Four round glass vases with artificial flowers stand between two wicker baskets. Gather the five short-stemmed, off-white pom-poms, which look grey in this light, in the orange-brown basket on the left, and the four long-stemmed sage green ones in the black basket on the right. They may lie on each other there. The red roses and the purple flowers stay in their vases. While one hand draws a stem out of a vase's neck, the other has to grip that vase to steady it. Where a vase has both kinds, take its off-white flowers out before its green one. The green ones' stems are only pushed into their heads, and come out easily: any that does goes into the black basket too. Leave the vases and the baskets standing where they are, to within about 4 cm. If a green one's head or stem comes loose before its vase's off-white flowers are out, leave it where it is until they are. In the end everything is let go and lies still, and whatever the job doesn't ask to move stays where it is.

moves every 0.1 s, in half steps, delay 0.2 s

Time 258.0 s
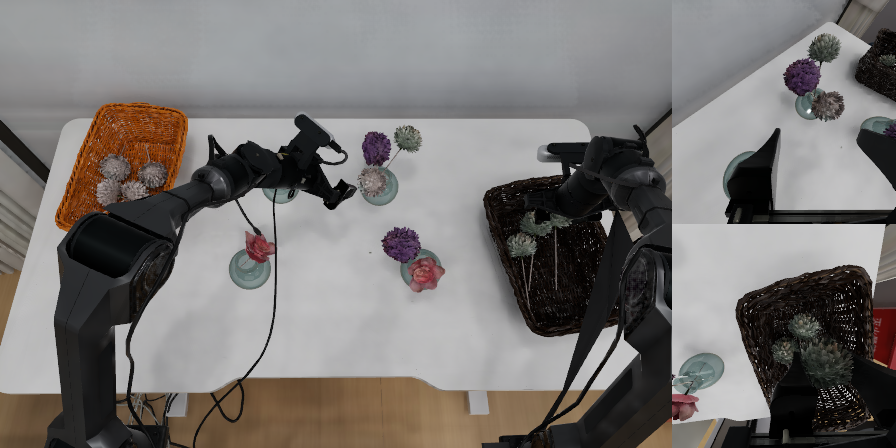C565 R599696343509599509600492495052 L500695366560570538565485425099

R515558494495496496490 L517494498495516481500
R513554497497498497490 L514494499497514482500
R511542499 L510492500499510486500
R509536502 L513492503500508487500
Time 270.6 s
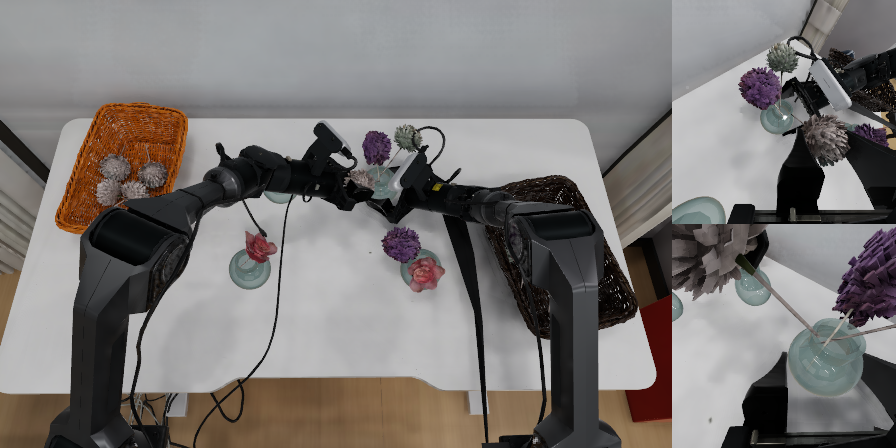C565 R523721375429553547555500584080 L513694360578558522548467418047

L497488497
L497488497
L497488497
L498490496
L501494496
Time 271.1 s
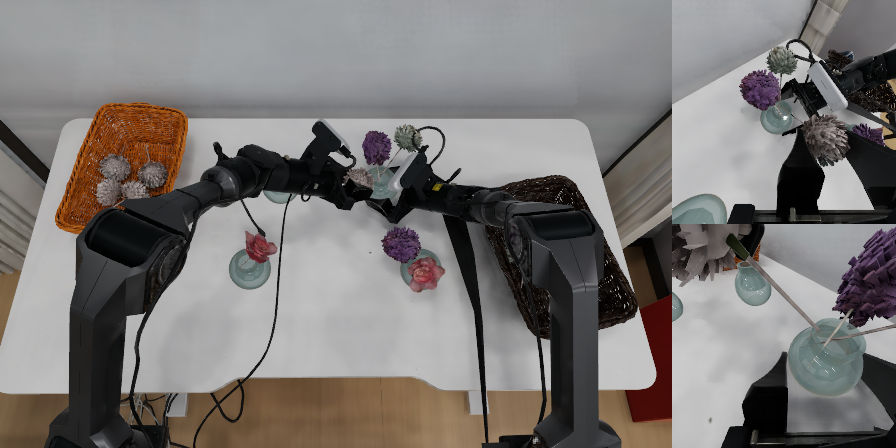C565 R523721375429553547555500584080 L513693360578558523548467418047

hold
hold
hold
hold
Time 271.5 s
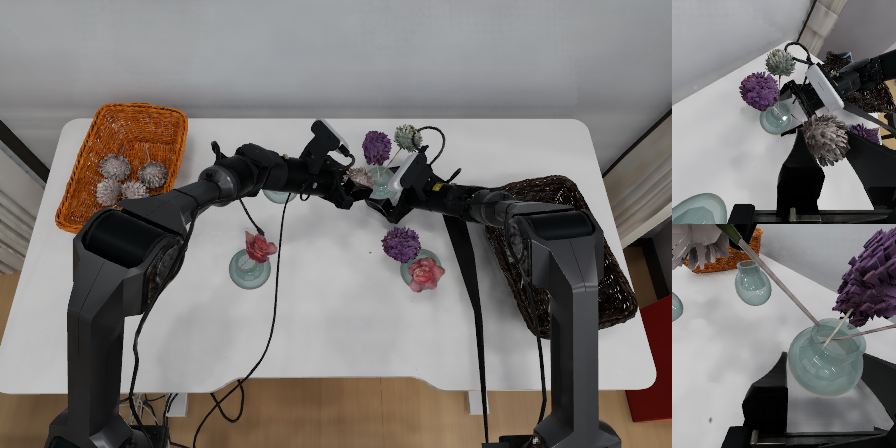C565 R523721375429553547555500584080 L512692359579557522547467418047

R500500500500500500520 L471498507502498507490
R500500500500500500520 L440496516505496512490
R499500502500500500513 L446498515504496511490
R499496504 L437498521507494514490
R499496504 L428500521507494516490
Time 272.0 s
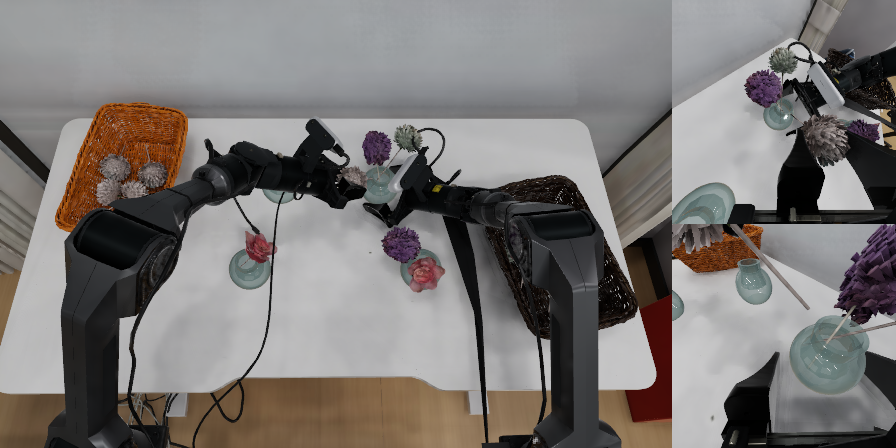C565 R523722375429554546555500584098 L508691360577559524549470418047

R499496504 L418498521508494519490
R499496504 L438500519506494515490
R513488497 L435500522507492516490
R524482489 L429500524509492518490
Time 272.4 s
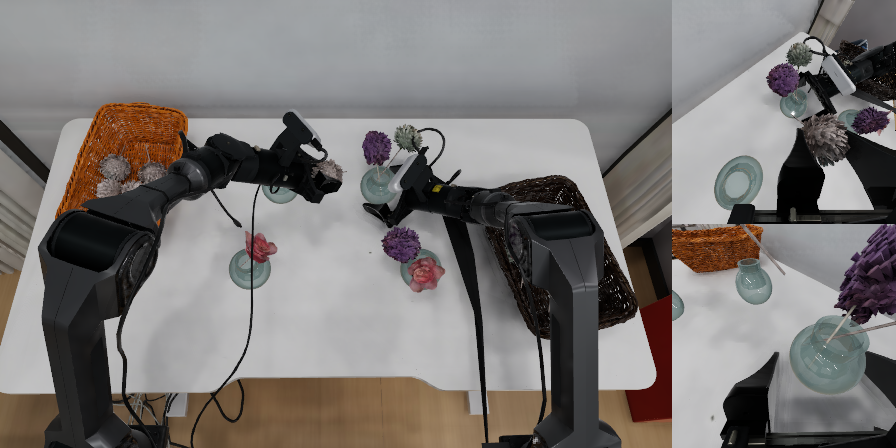C565 R523722375429554546555500584099 L497690362572564527552476418047

R532476483 L416498527509492520490
R525482485 L434498524509492515490
R527478483 L431498524507490516490
R529474480500500503500 L426498525509490518490
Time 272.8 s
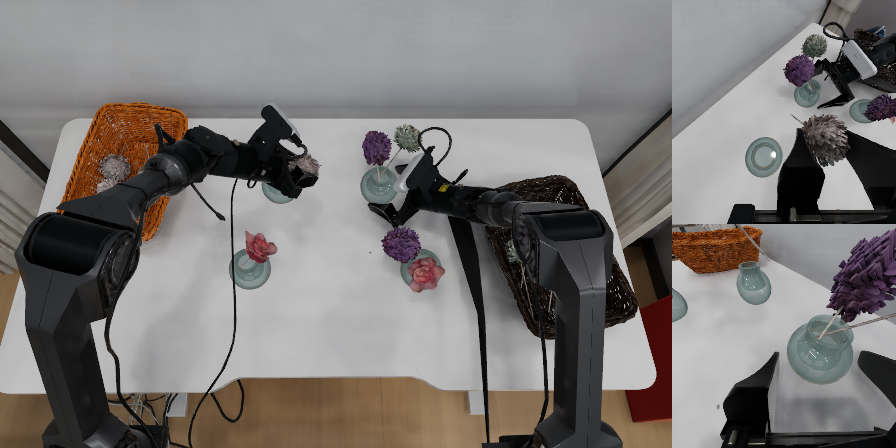C565 R526719374430554547555500583099 L486689365565569531556483419047

R533470478 L416496527511490522490
R525478485 L436498525510492516490
R521476496498506506500 L433498525510492516490
R521470506495514509500 L424498526509490518490
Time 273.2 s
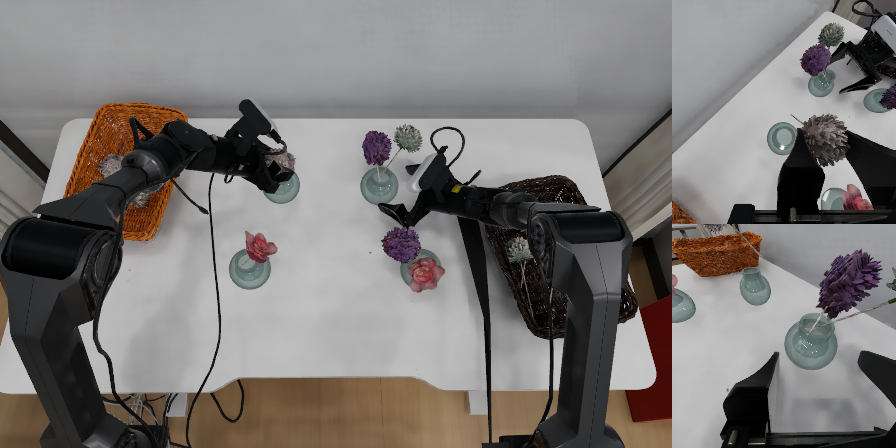C565 R531715371430553547556500583099 L475688367558573535559491420047

R524462512494520511500 L413496527511490522490
R520470511494516511500 L433496522507492516490
R517474511493520512500 L431496524510490516490
R515476507490524512500 L424494526510490519490
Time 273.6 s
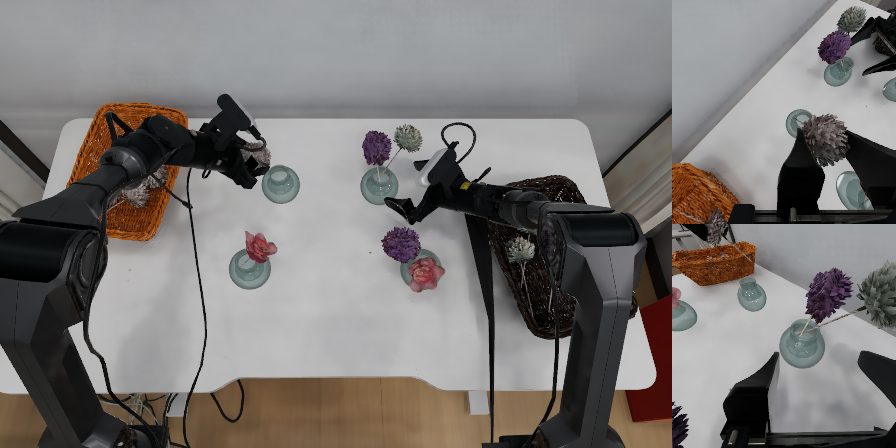C565 R534711372431552550560503580099 L463688370551577539562499421047

R515474507489528514500 L413490530512490520490
R512480507491522511500 L433492525510492516490
R509482505491522511500 L429492527510490516490
R509484502490524512500 L423488530512490520490
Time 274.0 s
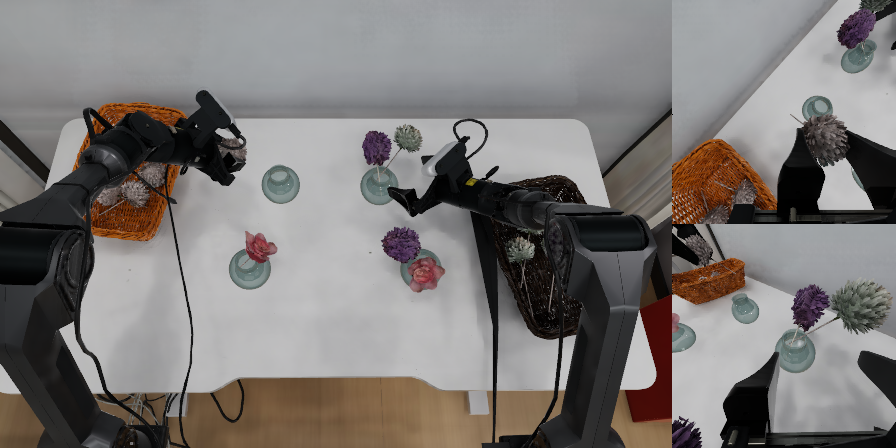C565 R536706374434550556569510572099 L452688372542580542564507423047

R509480502489526514500 L412486534514490521490
R506486502491520511500 L432486530512492517490
R506486499491520511500 L429488530512490517490
R506484499490524512500 L422490532513490519490
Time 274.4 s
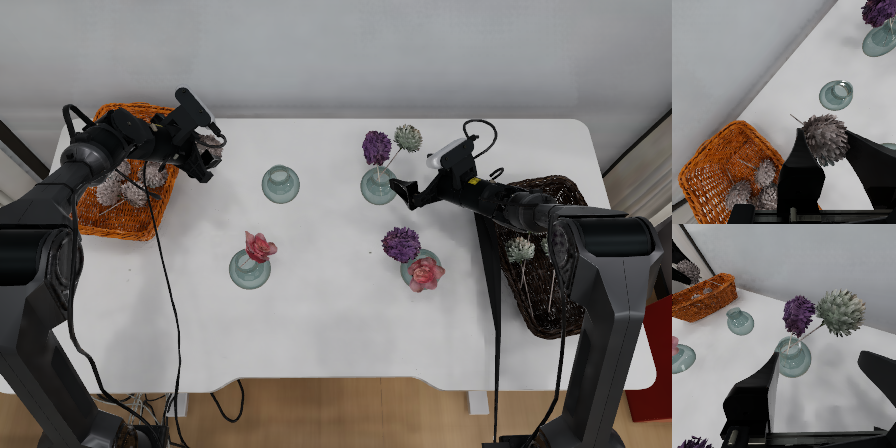C565 R537703374438548562576517563099 L441688374534583545565515425047

R507482498489528514500 L411492536515490523490
R506486499491520511500 L431490531513492519490
R507488498491520511500 L431500531512492517490
R507486498488522511500 L425510532510490519490
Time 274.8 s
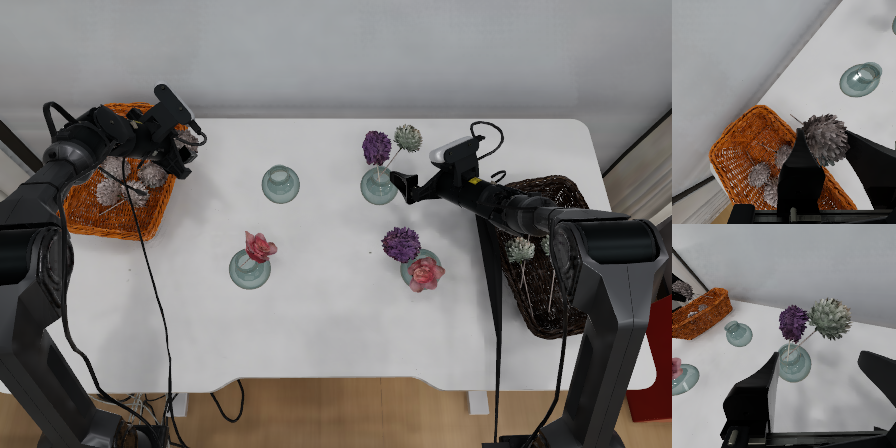C565 R538700375442547567581524553099 L429687376524584549566523428047

R508484496486526514500 L414516533511490522490
R507488498490520512500 L432516530507492516490
R507490498490520512500 L433522528507492516490
R508488496490522512500 L426530530506490518490
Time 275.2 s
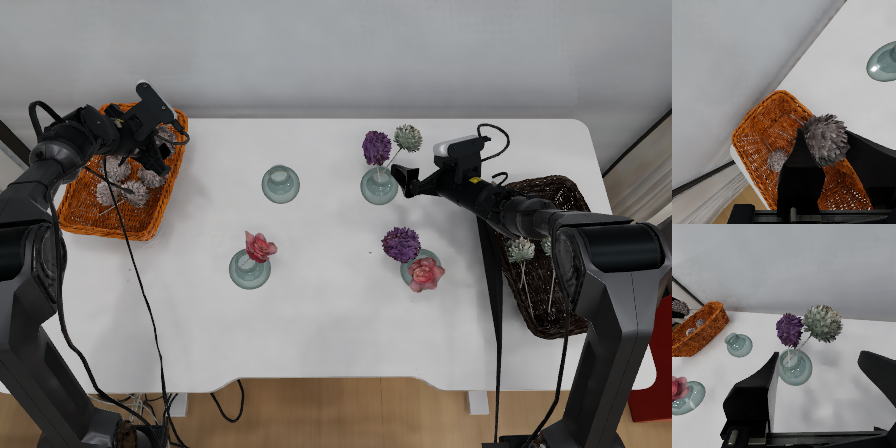C565 R538697374447547571585532542099 L418688379514584553565532431047

R508486496489526514500 L419536532506490521490
R507490495491520511500 L437528526507492516490
R507490495490520512500 L439532527509492515490
R508488496490522512500 L436538531509492515490
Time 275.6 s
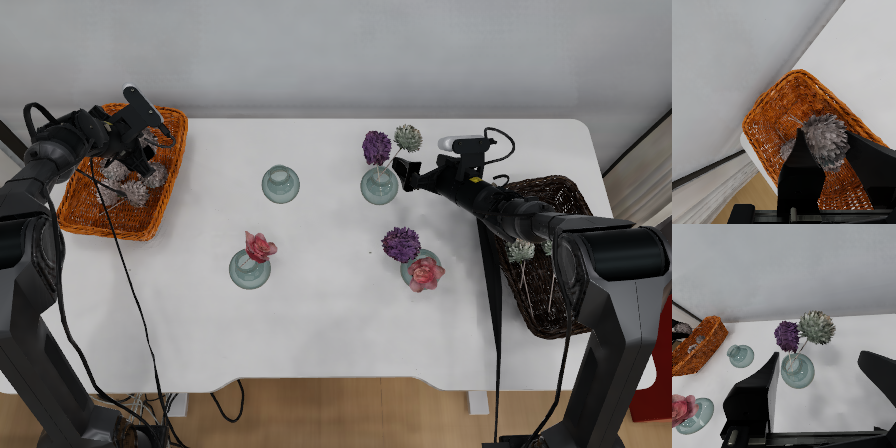C565 R539695374452547574586539531099 L408693381505585553564538434047

R508486496489524514500 L431546531507492516490
R507490498490520510500 L444536527507494514490
R507492498488520511500 L460538527507496511490
R507494498490520512500 L474540528506498508490
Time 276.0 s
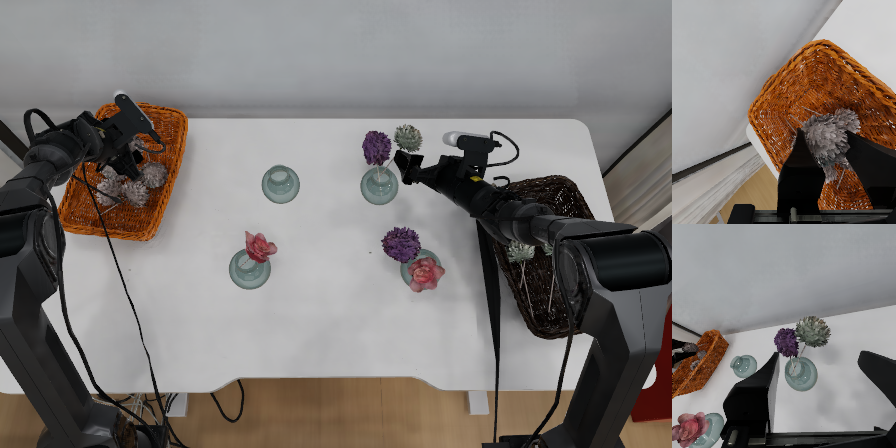C565 R540692374457547577587546520099 L399700383497584554564543436047

R506494499490520512500 L480540528506498505490
R506494499491518511500 L485538524507498504490
R504498498491514508500 L488524521507498504490
R503500500492510506500 L491518521507500504490
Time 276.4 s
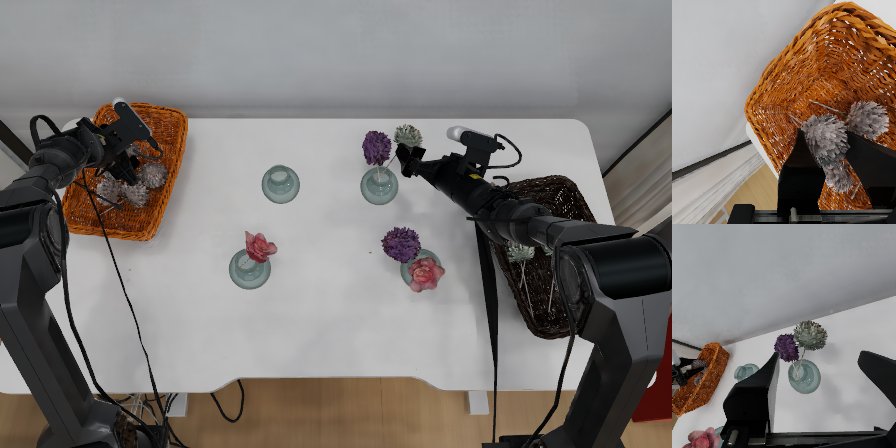C565 R540690375462548579585551510099 L395706385494584554563545436047

R502502504495510506500 L491516521506500502490
R499500507495510506500 L492516519506500502490
R500498510498508506500 L492518519507498501490
R498498512496508505500 L492518519507498501490
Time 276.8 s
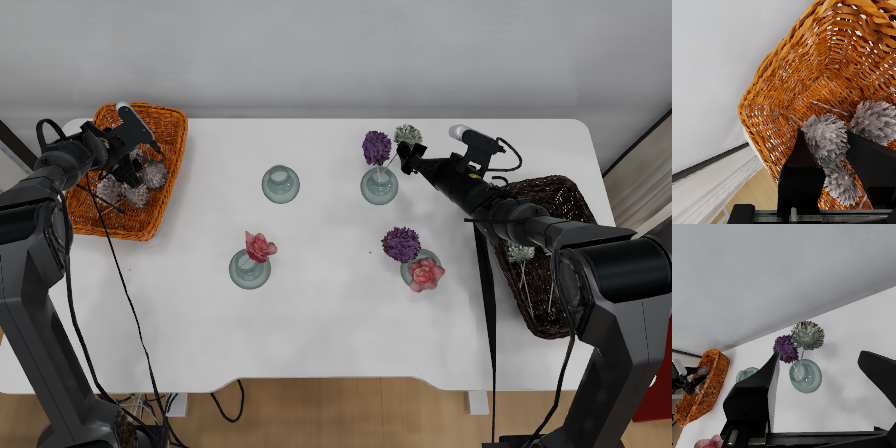C565 R540690375465550580584555502099 L395710386494584554562546436047

R500500513496508505500 L492518519506498502490
R500502510496508505500 L492516516506498502490
R501504506497504503500 L493514515506498502490
R500508503 L493510512
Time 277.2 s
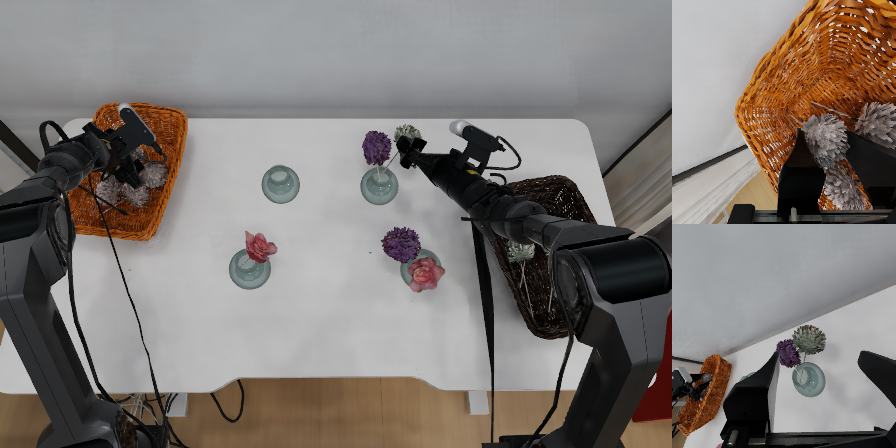C565 R540689376467549580582557499099 L395712387494584555562546436046

R500508500 L494510511
R502508501 L495510509
R500508503 L495508509
R499508502 L496506507
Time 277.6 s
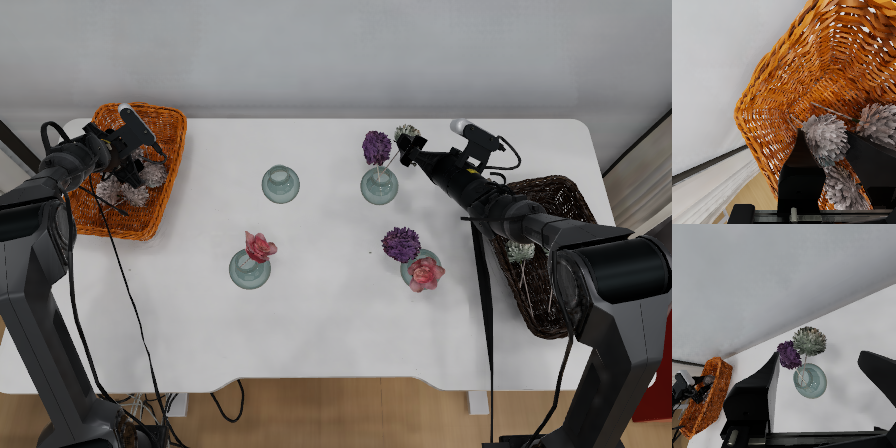C565 R540689376468549581582558498099 L395713387494583555562546437046

R500504500 L498504506
hold
hold
hold
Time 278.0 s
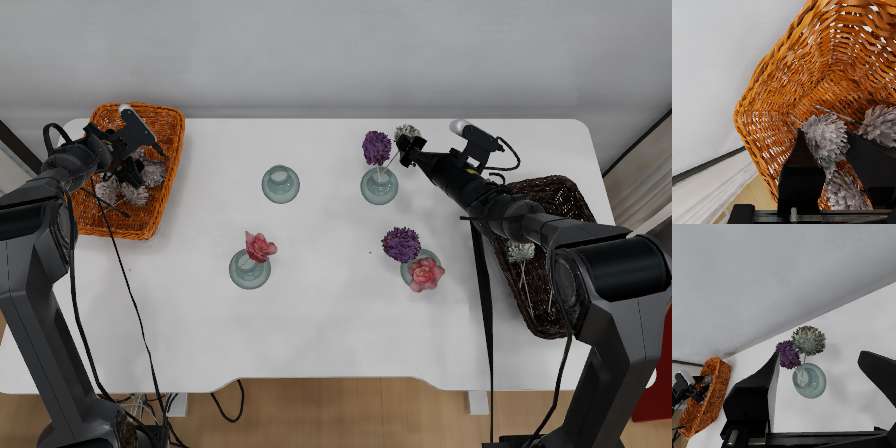C565 R540690377468550581582558497099 L394714388493582556562548438046

hold
L500500500500500500540
L500500500500500500540
L500500500500500500540
L501500498498500499524
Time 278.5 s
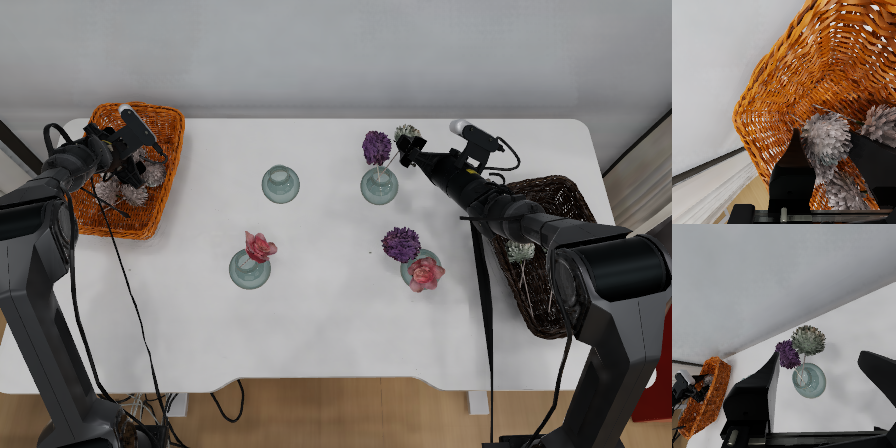C565 R540690377468550580582558497099 L394714389493582557562548438066

L507504495497500497510
L511506493
L511506493
L511506493
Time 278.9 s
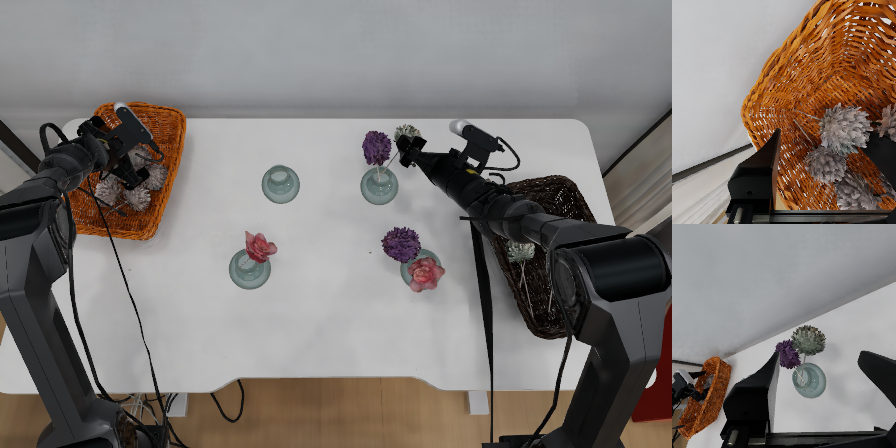C565 R540690377468550580582558497099 L392713389492581558562550440098

L508506494
L508484491
L503462487
L504442485
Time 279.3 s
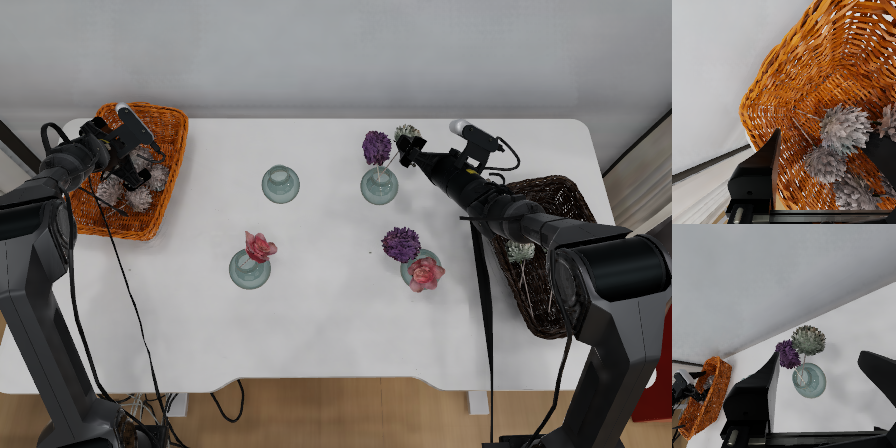C565 R540690377468550580582558497099 L393713389492582557563548439098

L506426489
L518408494507498498500
L529396493509498495500
L546406494509496492500
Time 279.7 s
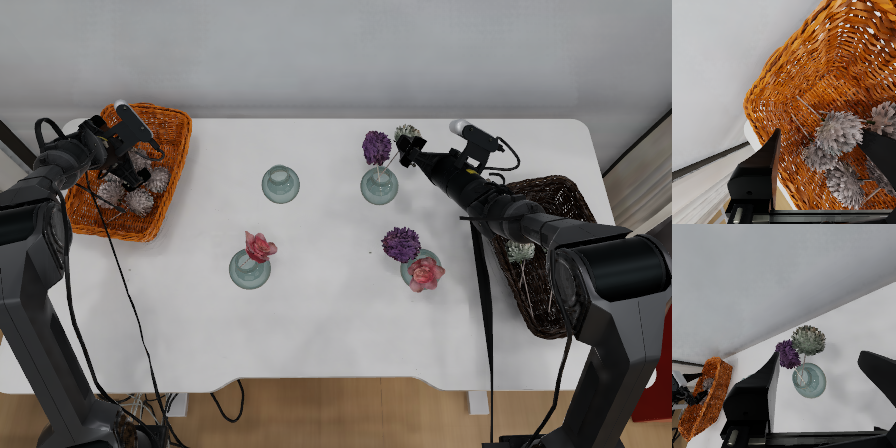C565 R540690377468550580582558497099 L395709386494584554564545437099

L556420494510496490500
L565432493512496489500
L544450497511496493500
L545462498511496493500
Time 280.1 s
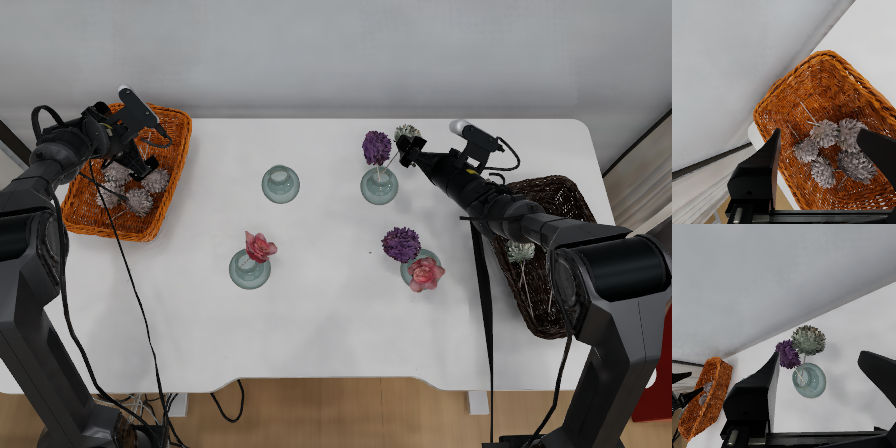C565 R540690377468550580582558497099 L405695384498583556567543439099

L554470500512496492500
L567470500513496490500
L551468508515496494500
L549470509516496493500
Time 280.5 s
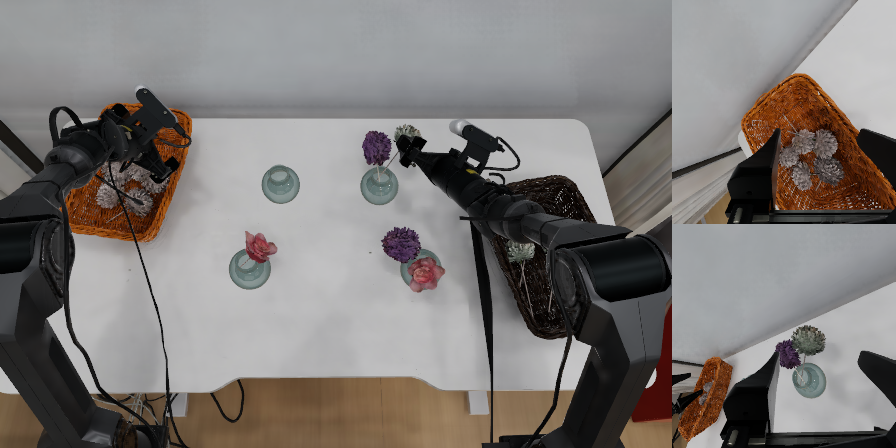C565 R540690377468550580582558497099 L414693381502583556569539440099

L555474509518498491500
L569478507517498488500
L552476512518498491500
L554476510517496488500
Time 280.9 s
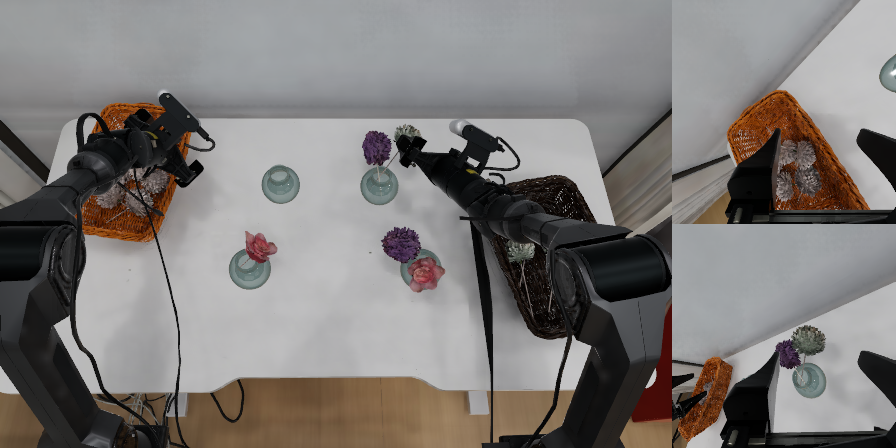C565 R540690377468550580582558497099 L428694379506581558571537440099

L559478510517496488500
L571480509519496487500
L554478510517498488500
L554480510517500488500
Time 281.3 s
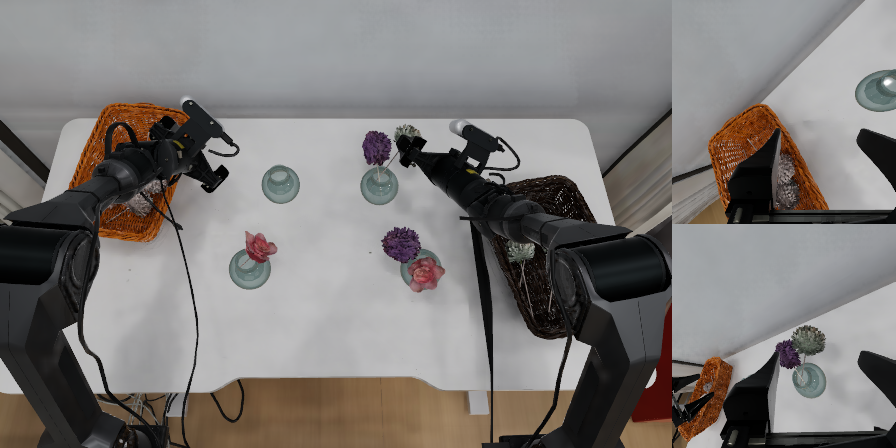C565 R540690376468550580582558497099 L439695378511579560574534442099

L559484510519500487500
L573488508518500484500
L555488509516498487500
L555492509514498486500
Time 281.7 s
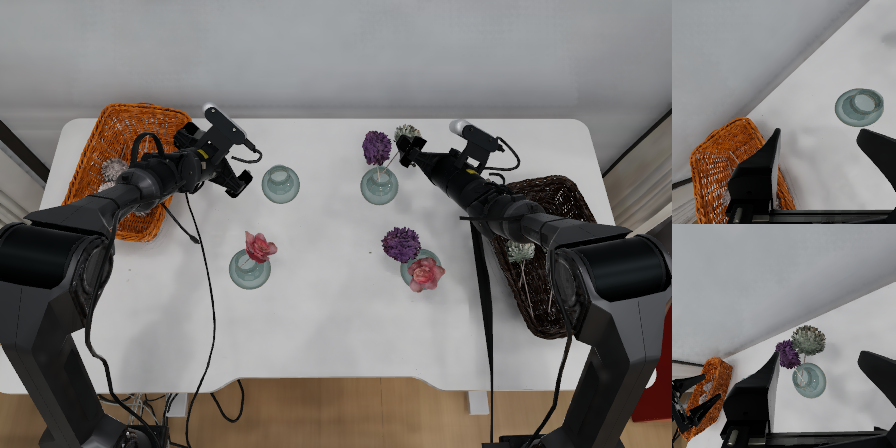C565 R540690376468550580582558497099 L451695376517576563575532442099

L560496505514498483500
L574500504514498480500
L556496507513498485500
L556496507514500483500
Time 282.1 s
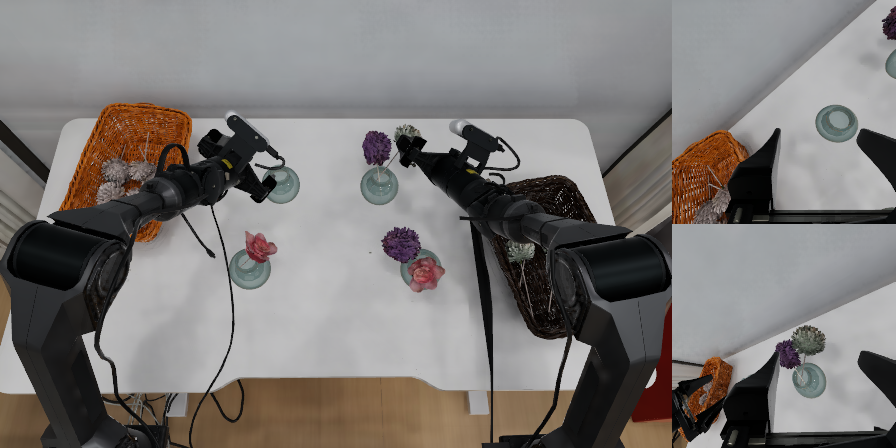C565 R540690376468550580582558497099 L462697374523572566577528443099

L562498507515502481500
L574500504516502480500
L559496504513502485500
L559496504514502483500
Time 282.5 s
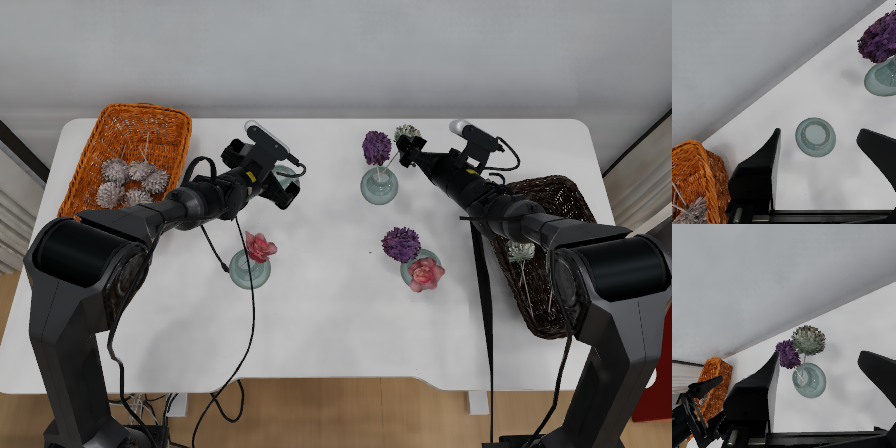C565 R540690376468550580582558497099 L473700373529568567579522443099

L563498505514502480500
L576502502515502476500
L559498504515502481500
L560496505515502481500
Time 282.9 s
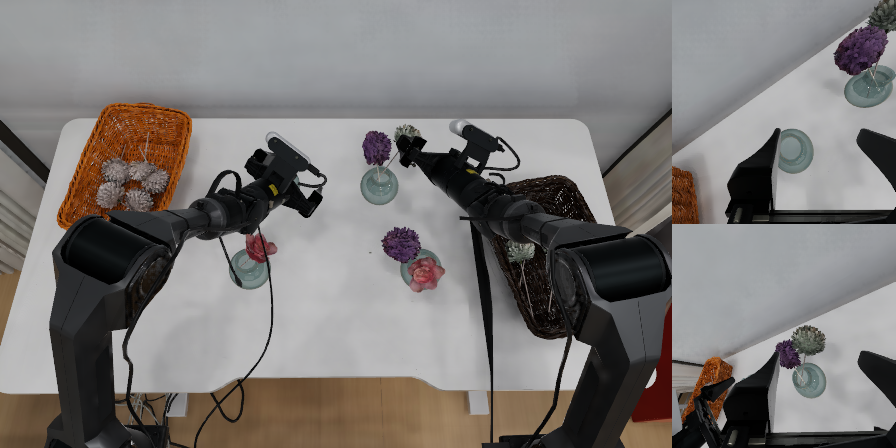C565 R540690376468550580582558497099 L484703370536564568580517442099

L566498508515502479500
L576504505516502474500
L558494511515502479500
L560494512516502477500
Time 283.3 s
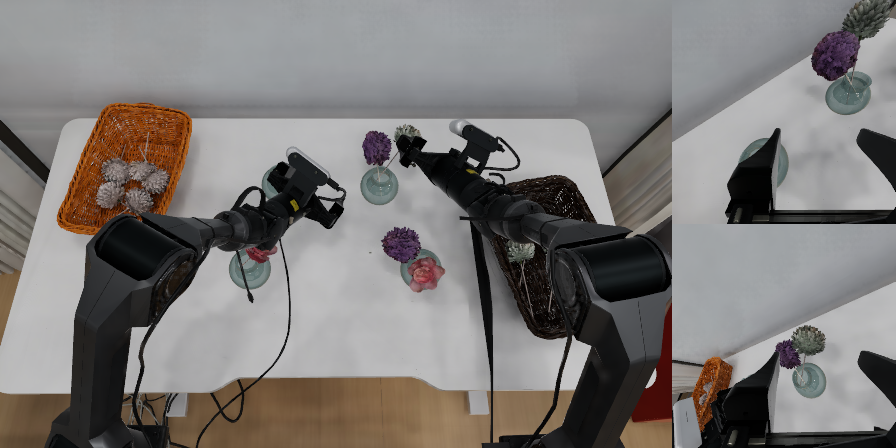C565 R540690376468550580582558497099 L494707368542560569579513440099

L561494514516502477500
L564496513516502477500
L558494511515502479500
L540486514514502483500
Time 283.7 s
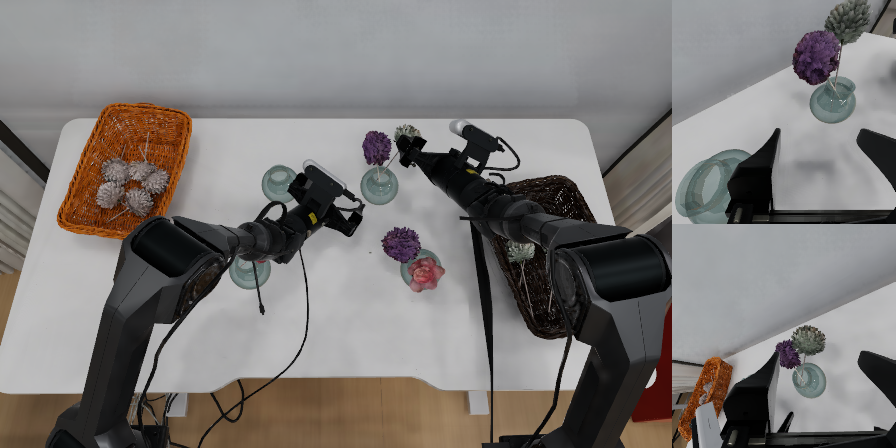C565 R540690376468550580582558497099 L505713366549553570579506439099

L532482521513500485500
L527480524511500486500
L528480523513500487500
L525480520512500489500
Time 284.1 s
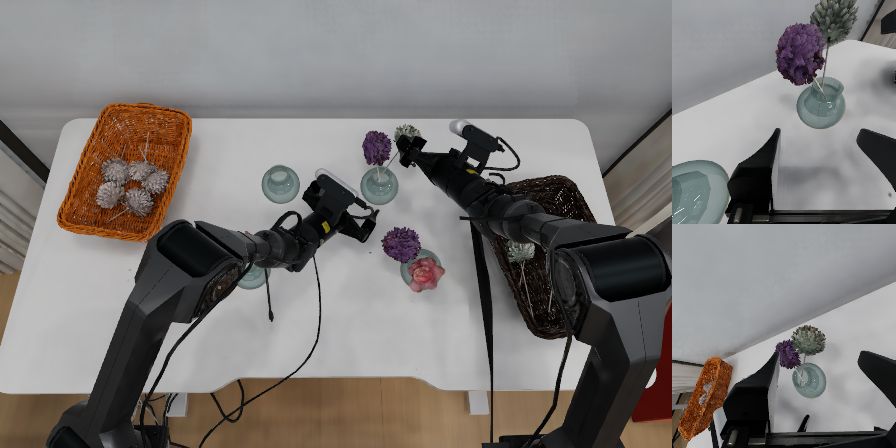C565 R540690376468550580582558497099 L512716365553548570579503439099

L522480521512500489500
L519480521512500489500
L519478521512500489500
L519478521512500489500
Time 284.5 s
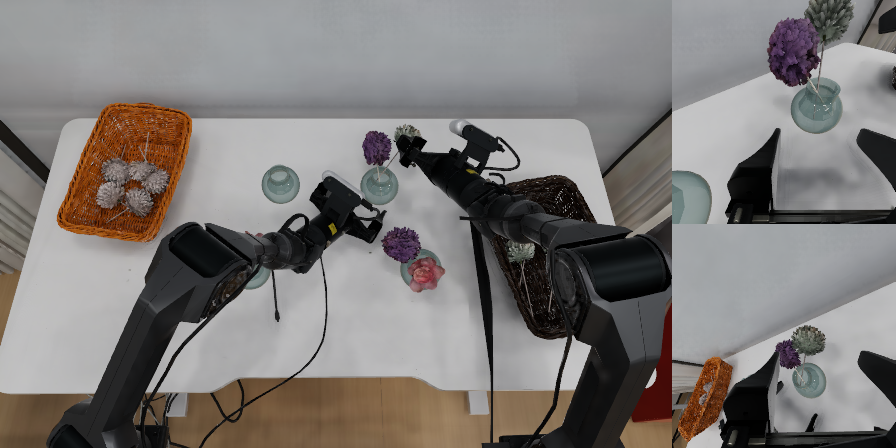C565 R540690376468550580582558497099 L515718366555547570578501438099

L515476520512500492500
L510472519512500492500
L506470518511500493500
L505470519511498493500
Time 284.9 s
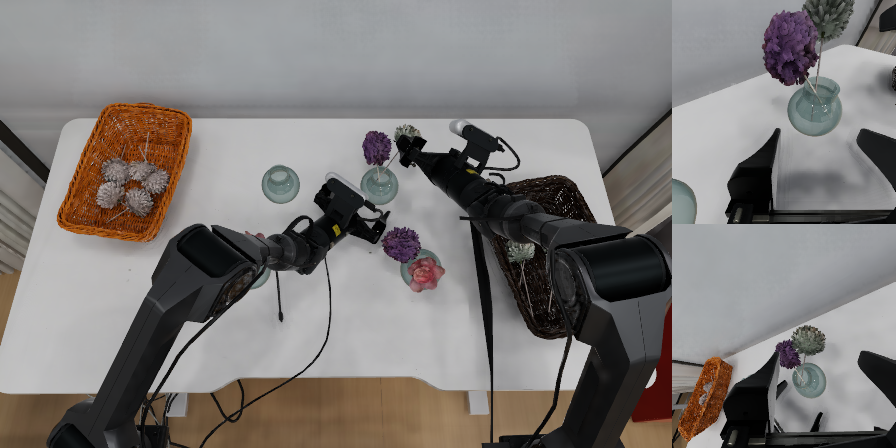C565 R540690376468550580582558497099 L517719366555545570578500438099

L505470519511498493500
L505470519511500493500
L503476515509500495500
L498484512505498497500
L496492507
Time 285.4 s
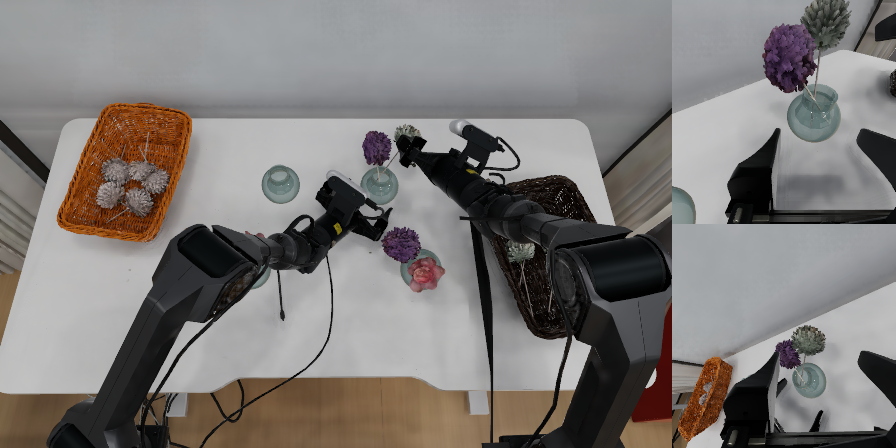C565 R540690376468550580582558497099 L518717367556542571578500438099

L496496505
L497496503
hold
hold
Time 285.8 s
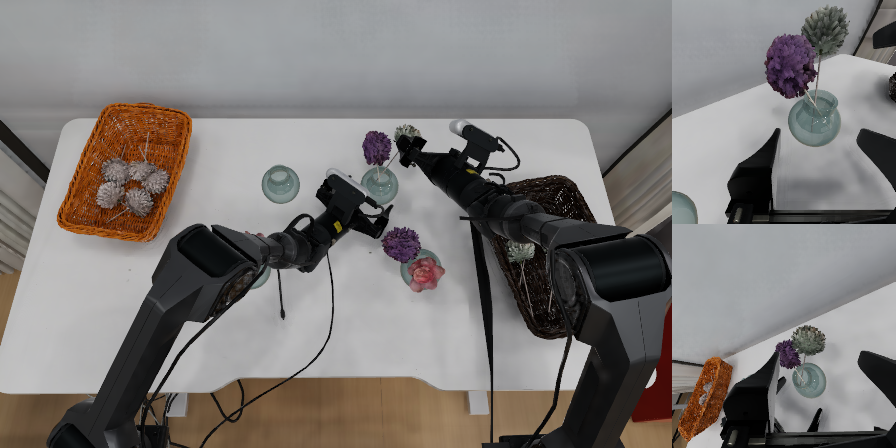C565 R540690376468550580582558497099 L518716368557540572579500438099

hold
R492512519500500500471 L509504515
R485522537500500500471 L518510525
R483528543500500500484 L521516528
R487526531 L513526516
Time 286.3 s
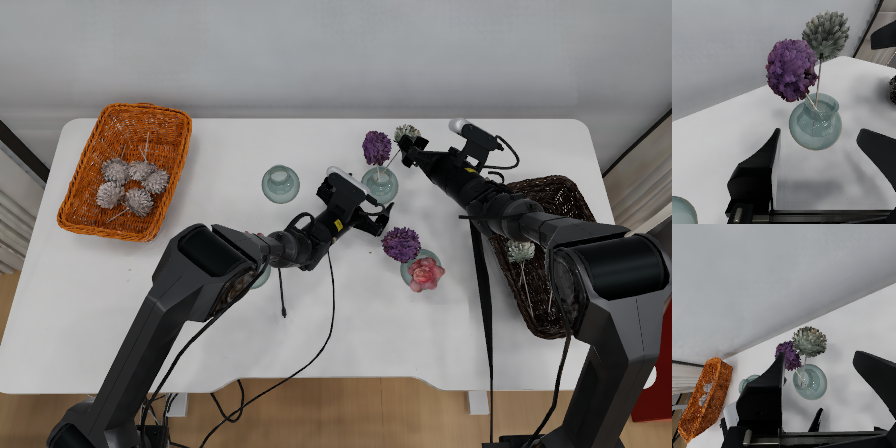C565 R539690378468549581582558497079 L519715370557539573579500438099

R490522525 L510530510495502503500
R491518524 L508528509495502503500
R491518521 L508526509495500503500
R493516518 L509524505495500503500
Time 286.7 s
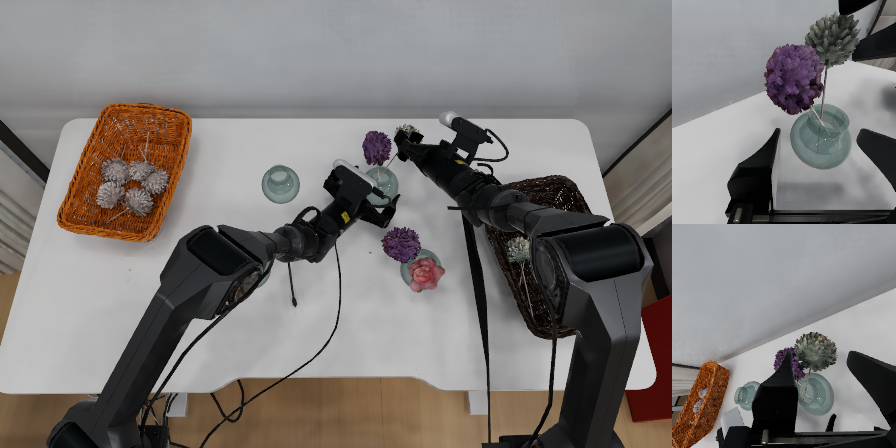C565 R537694384468549581582558498070 L522716374557537573579500438099

R495516516 L507524504495500503500
R496514515 L507524501495502503500
R494514513 L507524501495502503500
R494514513 L507522501495500503500
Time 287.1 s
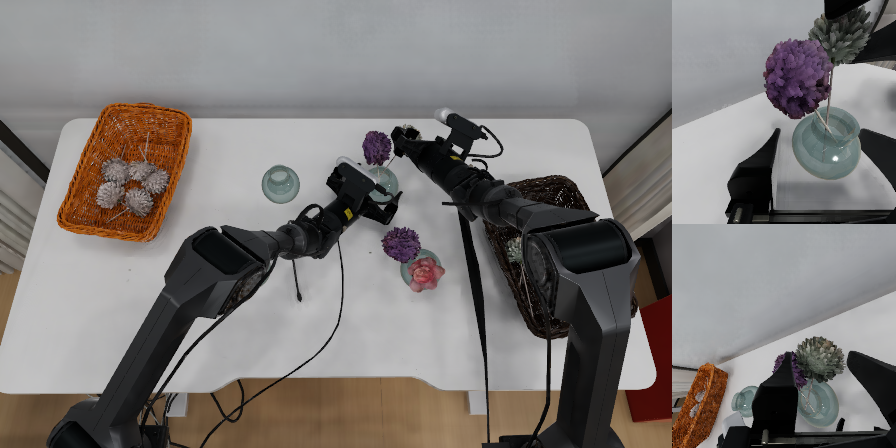C565 R536695387468549581582558497070 L523717376557537573579500438099

R495512509 L504520498495500503500
R496508505 L503518497495502503500
R497506500 L499518494495500503500
R498506499 L501518493495500503500
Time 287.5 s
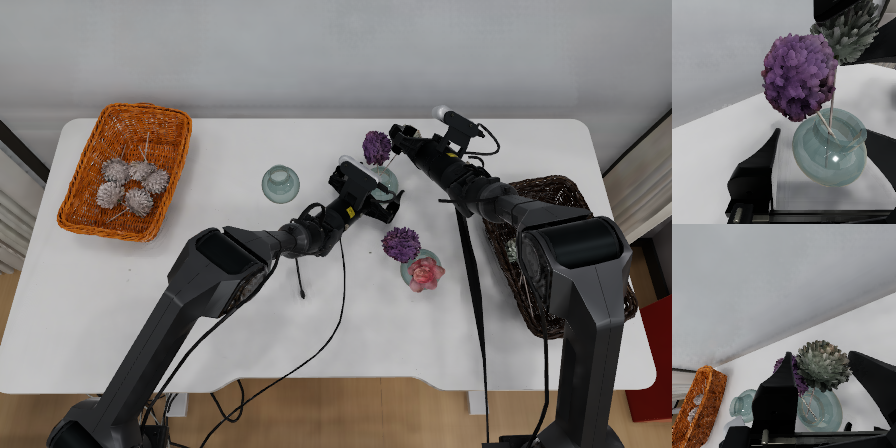C565 R535697389468549581581558497070 L524718377557537573579500438099

R500506500 L499518494495500503500
R500506500 L501518493495500503500
R500506500 L499514494
L501508496
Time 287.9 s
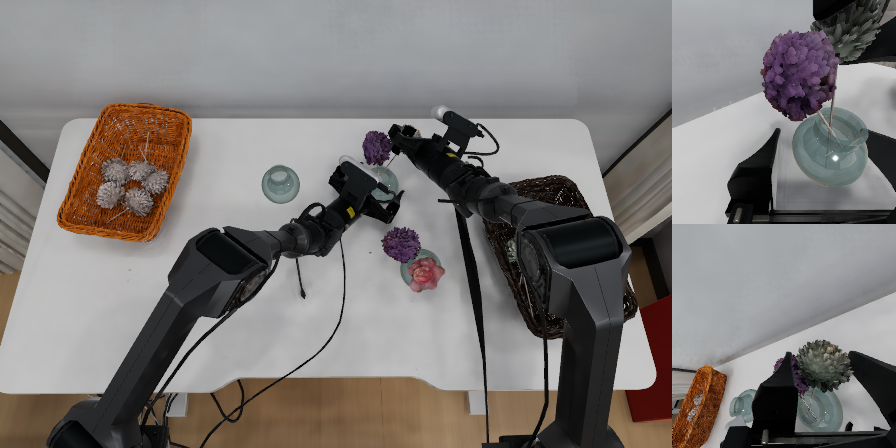C565 R535697389468550581581558497070 L524718377557538573579500438099

L503504497
hold
hold
hold
